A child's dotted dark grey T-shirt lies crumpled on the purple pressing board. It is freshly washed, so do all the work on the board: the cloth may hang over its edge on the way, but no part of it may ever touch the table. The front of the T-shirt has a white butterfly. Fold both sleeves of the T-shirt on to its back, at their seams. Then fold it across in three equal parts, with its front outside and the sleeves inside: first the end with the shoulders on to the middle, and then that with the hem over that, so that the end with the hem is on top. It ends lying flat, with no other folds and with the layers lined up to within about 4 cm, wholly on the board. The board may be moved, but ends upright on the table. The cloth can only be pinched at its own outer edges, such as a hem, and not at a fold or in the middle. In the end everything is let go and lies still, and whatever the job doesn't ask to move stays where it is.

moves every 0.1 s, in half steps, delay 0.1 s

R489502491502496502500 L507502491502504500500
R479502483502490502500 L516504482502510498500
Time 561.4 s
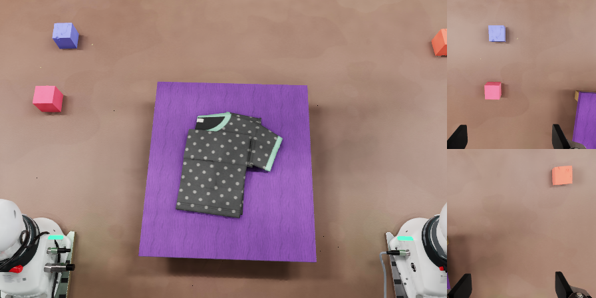C570 R644646399495599487600504494090e636594291 L388640406502600497600498501089e373593292

R450506461507478505500 L535508461505522495500
R425506440511468509500 L552512438507532493500
R395506412516456512495 L574514409513544490495
R373504387520448513495 L587516385514554488495
R363506372522442515493 L595518370516558486492
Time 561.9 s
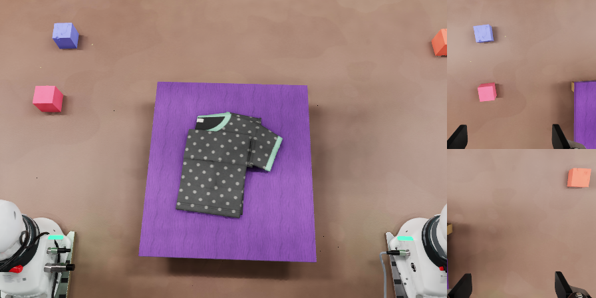C570 R634648394494599488599507510087e634593284 L396642400504600498599496486087e373592286

R360510364525440517500 L594522362518560485500
R362516364525438519495 L592526362518560485495
R366520367525440519500 L588528366518560485500
R369522371525440519494 L589530368518560485495
R369522375525440517500 L589528372518562483500
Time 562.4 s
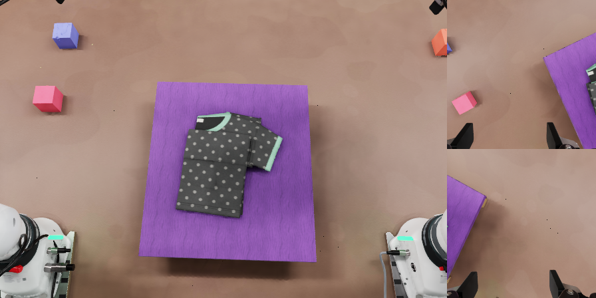C570 R608650372488599495587513548080e634593259 L415646378512599503586491450079e372591263

R368520377525440517494 L591528374518562483494
R368518379523440519500 L590526376520562483500
R368516379523440519495 L590526378520560483495
R370516381523440519500 L590524378520560483500
R372516383523440519495 L590524378518560483495
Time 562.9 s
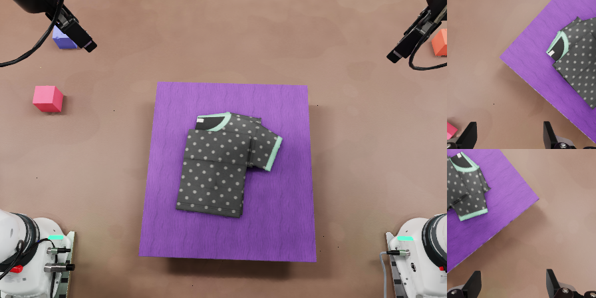C570 R582653351479598499560514579072e639597241 L433651357521598504560490420072e366595247

R373516385523440521500 L590524378518560483500
R373514385523440521495 L590522380518560481495
R373514387523440521500 L589522383518562481500
R384512393521444519500 L580520392516556484500
R393510402519450518500 L573518399514552484500
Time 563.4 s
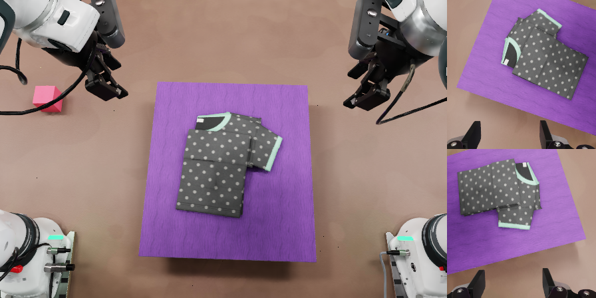C570 R557657330470595500524508597066e647601233 L452656336530595502525494403066e358599239

R421506428514462514500 L554512424512540486500
R444502449512472512500 L537506444510530488500
R468498470510482511500 L521500465507520489500
R477496481505488509500 L513496476507514491500
R486494486505492509500 L506494483505508491500
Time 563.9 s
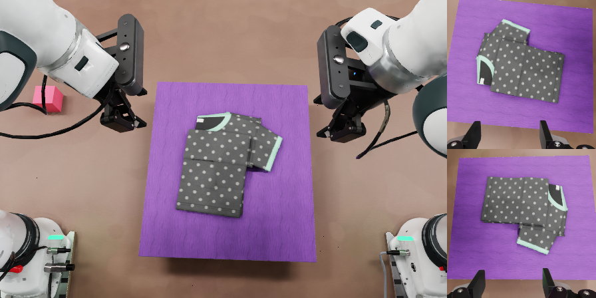C570 R544659318466594499502502600066e651602233 L461659324534594500503498400066e353600239

R490494489503496508500 L502494488505506491500
R493494491503498508500 L500494488503504492500
R495494493503498508500 L499494490503504494500
R495494493503498508500 L498492488503504494500
R495494493503498508500 L499492490503502494500
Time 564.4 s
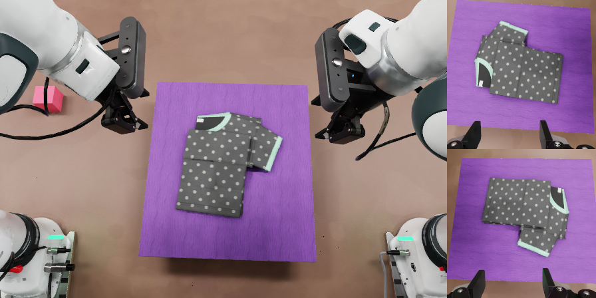C570 R543659318465594499500501600066e651602233 L462659323535594499502499400066e353600238

R497496492503500506500 L499492490503502494500
R501496492 L497496492
R503498494 L497498494
R504498497
hold
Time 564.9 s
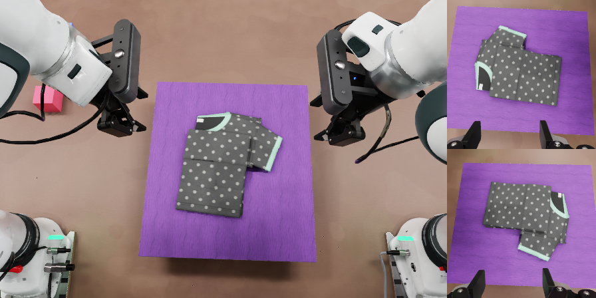C570 R542658317463593500500500600066e652603232 L461658322538593501500501400066e351602236

L503500504
L505500503
R496500503 L505500503
R496500503 L505500503
R496500503 L505500503
R496500503 L505500503
R496500503 L505500503
R496500503 L505500503
R496500503 L505500503
R496500503 L505500503
R496500503
R496500503
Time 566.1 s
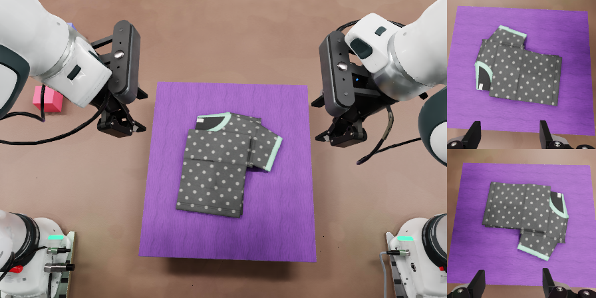C570 R543658317462593500500499600066e653604231 L461658322538593501501501400066e351602236

R496500503 L502496500
L502496500
hold
hold
hold
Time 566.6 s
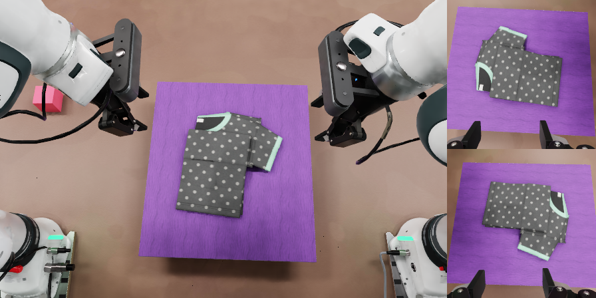C570 R543658317463593500500500600066e652604232 L462658322538593501501500400066e351602237

R498496500
hold
hold
hold
hold
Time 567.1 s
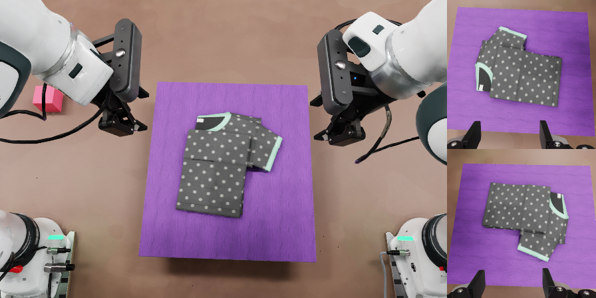C570 R542658317462593500500500600066e652603232 L462658322538593501500500400066e352601237

hold
R509508507500498500495 L509514495498490502494
R518516514500498500495 L523528489498480502494
R532530530498494502491 L546556479497458505491
R549544544498492502495 L567580474497442505500
R558556554499490504491 L577600473497430506491
R563562558501490504495 L576610477497424508495
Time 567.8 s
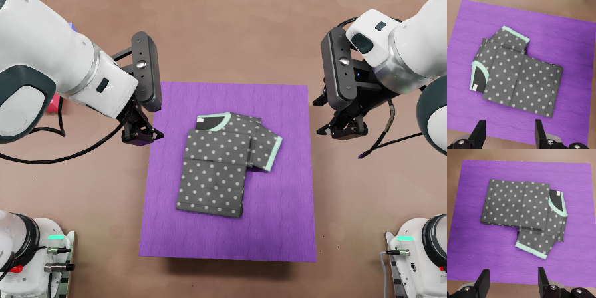C570 R545661320462593498497501600057e652603233 L470664318536593504517498401056e355601236

R562564556501490504491 L574610483497420508491
R562564552503490504495 L573606488497420506500
R564562552503490504491 L575604489497420506490
R564562552503490504495 L579598489497422506495
R566562551502488502491 L583594488497422506491
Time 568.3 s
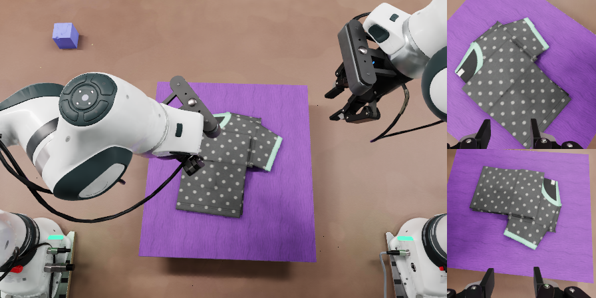C570 R555670331459591495492502600045e652601236 L484684310526595516560497420044e369600235

R566564553502488502495 L587592490497424506500
R566566553504488501491 L588592492497424506492
R566568553504488499495 L588592492497424506495
R556558543504490497494 L572574498499438506494
R547548532504492497500 L555556504501452506500
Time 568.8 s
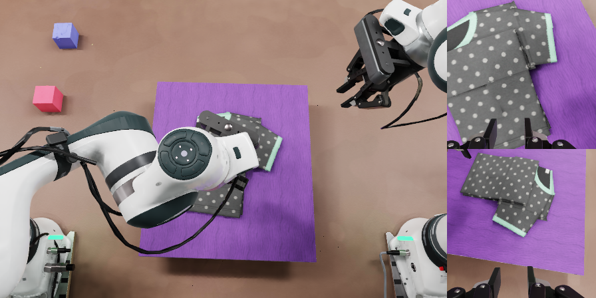C570 R565679341456589493487501599033e651599241 L500703304513597520590497456033e389601238

R540538523503492495500 L538542509503460506500
R537534519503492495500 L523540509503464508500
R532530516503492495500 L514536510505470507500
R530526512504494497500 L508534513505474509500
R525522509503494495500 L498528516507480507500
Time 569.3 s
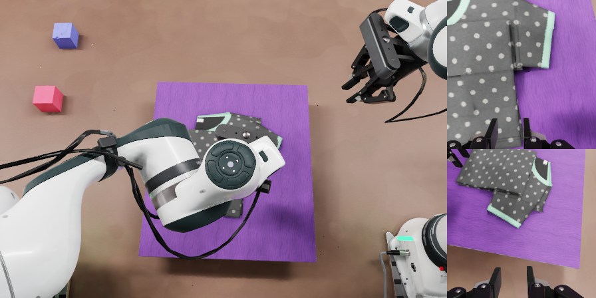C570 R569684345455589491484502599032e650597245 L509709301509598518597496475031e401603242

R521518503503496495500 L493524521509484507500
R518516501505496495500 L489520524511488507500
R518514499505496495500 L489520522511490507500
R518514499505496495500 L489520522511490507500
R518514497503496495500 L487520522511490507500
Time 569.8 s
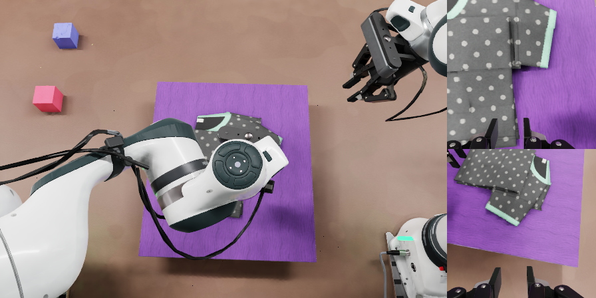C570 R570685346455589491484501599032e649597246 L510710300508598518598496478031e403604242

R514512496504496497500 L489518524511492507500
R510508497 L493514521511494507500
R505504495 L496508515509496505500
R501498496 L501502508
R499496494
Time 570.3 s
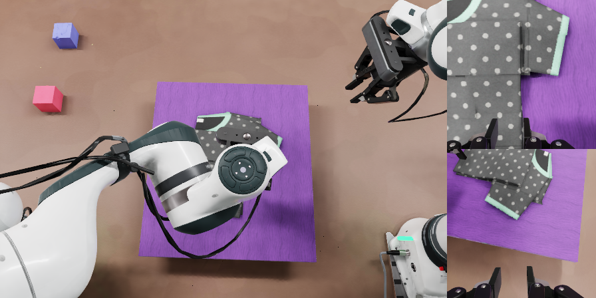C570 R572687347457590492482500598032e650597246 L509713303504597522598500483031e405606239

R497494494
R497494494
R497494494
R499494496
R499496496 L497498496
